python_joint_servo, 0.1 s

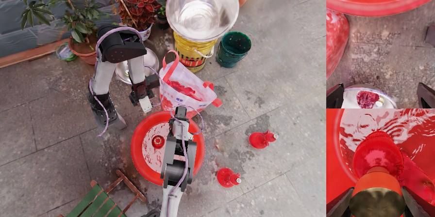R joints 53 159 103 -36 -1 107, 271 46 232, -3 -1 -100, -81 -59 3, 47. L joints -3 121 26 4 0 86, 189 302 284, -2 1 -100, -100 -2 2, 77. Camera 137 -59 1167, 14 28 -95, 89 -46 0
right.servo_j([0.919, 2.780, 1.805, -0.627, -0.015, 1.862])
right.gripper.move(0.047)
left.servo_j([-0.048, 2.109, 0.446, 0.075, -0.009, 1.496])
left.gripper.move(0.077)

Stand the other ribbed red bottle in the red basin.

right.servo_j([0.930, 2.801, 1.840, -0.624, -0.005, 1.882])
right.gripper.move(0.002)
left.servo_j([-0.054, 2.096, 0.447, 0.070, -0.006, 1.485])
left.gripper.move(0.078)
